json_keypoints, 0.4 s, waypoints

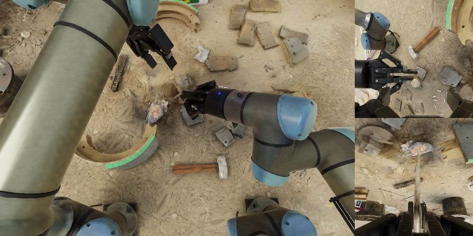R 413 30 337, 47 61 -64, -79 61 0, 13. L 466 93 419, -39 -51 -77, 46 61 -64, 88. Camera 182 69 817, 31 -2 -95, -3 -100 1
{"right": {"points": [357.2, -42.7, 413.9, 426.2, 20.0, 336.7, 400.3, 40.1, 336.7]}, "left": {"points": [512.5, 154.1, 510.5, 490.5, 125.7, 384.0, 440.6, 60.1, 453.2]}}

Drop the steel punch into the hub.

{"right": {"points": [357.1, -42.6, 414.0, 421.1, 24.0, 336.7, 405.2, 36.2, 336.7]}, "left": {"points": [484.2, 121.8, 462.5, 461.8, 93.2, 336.1, 412.0, 27.8, 405.6]}}
